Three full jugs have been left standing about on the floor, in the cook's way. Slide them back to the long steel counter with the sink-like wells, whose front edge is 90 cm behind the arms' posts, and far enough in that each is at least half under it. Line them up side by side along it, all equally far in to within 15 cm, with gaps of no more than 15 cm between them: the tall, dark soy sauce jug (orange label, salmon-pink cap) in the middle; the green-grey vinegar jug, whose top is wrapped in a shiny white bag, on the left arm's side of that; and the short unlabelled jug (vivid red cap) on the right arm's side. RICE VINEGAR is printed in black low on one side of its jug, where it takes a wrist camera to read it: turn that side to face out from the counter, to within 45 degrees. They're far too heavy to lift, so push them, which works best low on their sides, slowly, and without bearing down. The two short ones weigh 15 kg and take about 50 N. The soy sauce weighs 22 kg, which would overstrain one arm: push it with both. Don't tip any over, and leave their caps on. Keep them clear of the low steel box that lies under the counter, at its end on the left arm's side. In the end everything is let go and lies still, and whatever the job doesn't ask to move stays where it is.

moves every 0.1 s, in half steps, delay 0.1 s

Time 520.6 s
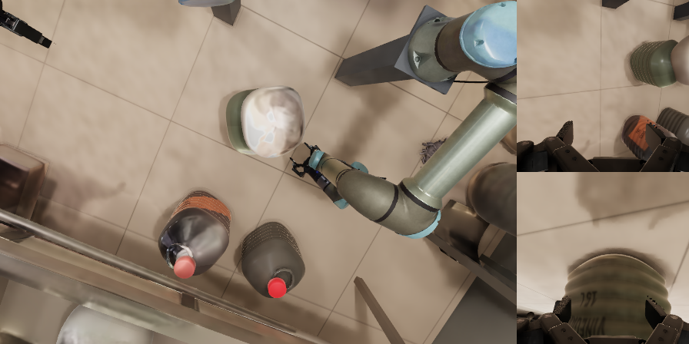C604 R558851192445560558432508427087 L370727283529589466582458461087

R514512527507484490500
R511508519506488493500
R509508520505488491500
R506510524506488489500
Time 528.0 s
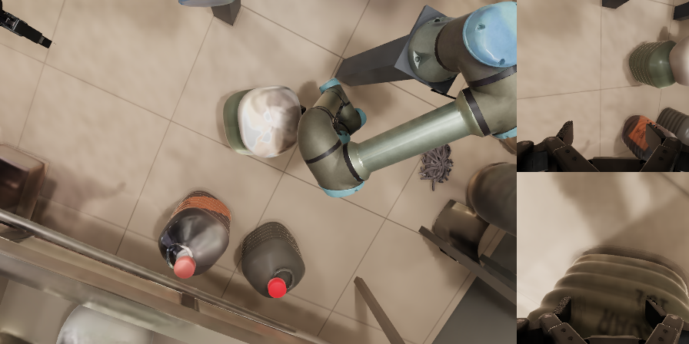C604 R545852227446581523507532405087 L370727283529589466582458461087

R500500500
R511500500
R506500499
hold
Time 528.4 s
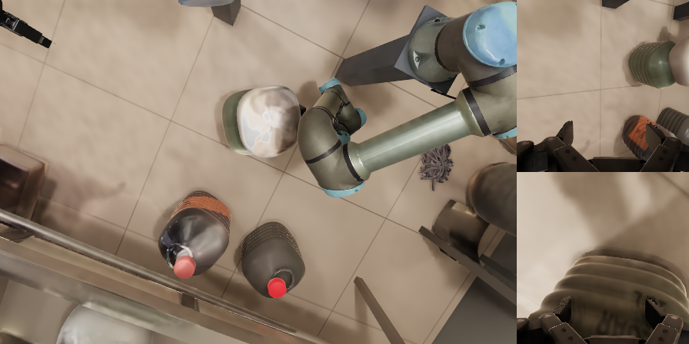C604 R545852227446581523507532405087 L370727283529589466582458461087

R493492499497496503500
R482488499495492504500
R483490501495492504500
R488494503
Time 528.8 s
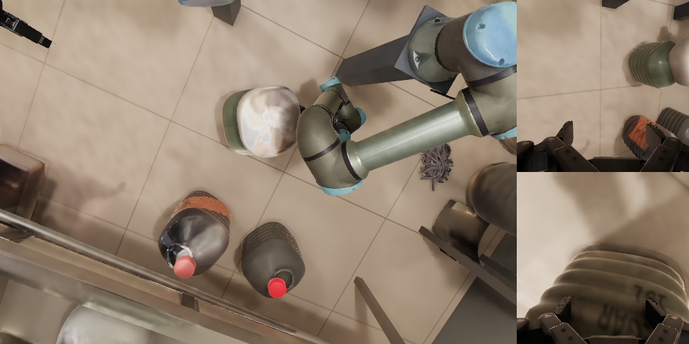C604 R544851227444581520510530405088 L370727283529589466582458461087

R484490498
R478488499
R479490496
R475490498497500503500
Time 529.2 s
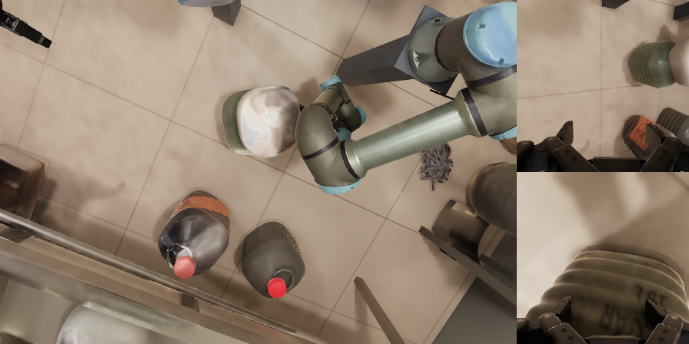C604 R543851227445581520510530405088 L370727283529589466582458461087

R474490492495500504500
R471490493495500504500
R467490491494500505500
R466490493493498503500
